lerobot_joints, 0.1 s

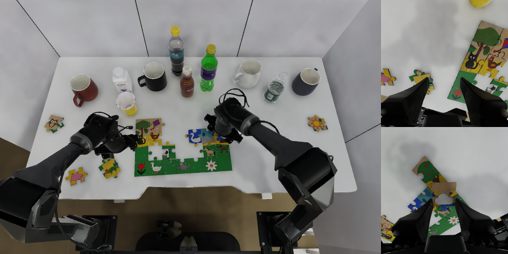R joints 32 106 -74 -5 60 74, 310 -129 55, 6 -4 -100, -62 -79 -1, 49. L joints -19 90 -52 2 55 -40, 255 228 45, -1 1 -100, 35 -94 -1, 68. Camera 0 -8 850, 39 -1 -92, -1 -100 0
{"right_j1.pos": 32.2, "right_j2.pos": 106.4, "right_j3.pos": -73.6, "right_j4.pos": -5.4, "right_j5.pos": 59.7, "right_j6.pos": 74.1, "right_grip.pos": 49, "left_j1.pos": -18.6, "left_j2.pos": 90.4, "left_j3.pos": -51.8, "left_j4.pos": 2.2, "left_j5.pos": 55.0, "left_j6.pos": -40.0, "left_grip.pos": 68}

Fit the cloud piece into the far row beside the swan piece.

{"right_j1.pos": 35.0, "right_j2.pos": 112.7, "right_j3.pos": -82.7, "right_j4.pos": -6.0, "right_j5.pos": 62.4, "right_j6.pos": 63.8, "right_grip.pos": 43, "left_j1.pos": -15.9, "left_j2.pos": 86.8, "left_j3.pos": -46.1, "left_j4.pos": 2.0, "left_j5.pos": 52.7, "left_j6.pos": -40.8, "left_grip.pos": 68}
